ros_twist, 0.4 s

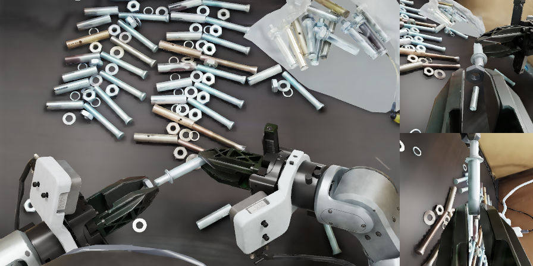R 272 -12 89, 25 90 -35, 53 18 83, 10. L 231 55 96, 63 -76 -18, -61 -62 50, 15. Camera 85 -19 759, 31 3 -95, 9 -100 0

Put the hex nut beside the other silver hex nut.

right_twist: {linear: {x: 0.001, y: -0.002, z: 0.000}, angular: {x: 0.00, y: 0.00, z: 0.00}}
right_gripper: {position: 0.000}
left_twist: {linear: {x: -0.001, y: -0.001, z: 0.001}, angular: {x: -1.01, y: 1.26, z: 0.27}}
left_gripper: {position: 0.000}
